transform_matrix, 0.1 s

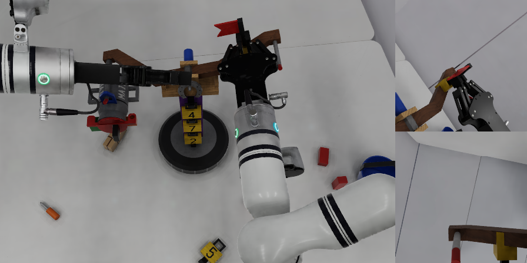R 489 -146 333, 100 -6 -1, 6 97 -23, 7. L 404 -33 368, 6 -95 -32, -60 -29 75, 30. Camera 93 -28 799, 46 -5 -89, -11 -99 0
right matrix: -0.029 0.057 0.998 0.489 -0.230 0.971 -0.062 -0.146 -0.973 -0.231 -0.015 0.333; gripper: 0.007
left matrix: 0.797 -0.601 0.060 0.404 -0.147 -0.289 -0.946 -0.033 0.586 0.745 -0.318 0.368; gripper: 0.030

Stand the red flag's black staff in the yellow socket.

right matrix: -0.030 0.057 0.998 0.489 -0.229 0.971 -0.062 -0.146 -0.973 -0.231 -0.016 0.333; gripper: 0.019
left matrix: 0.796 -0.603 0.060 0.404 -0.147 -0.288 -0.946 -0.033 0.587 0.744 -0.318 0.368; gripper: 0.029
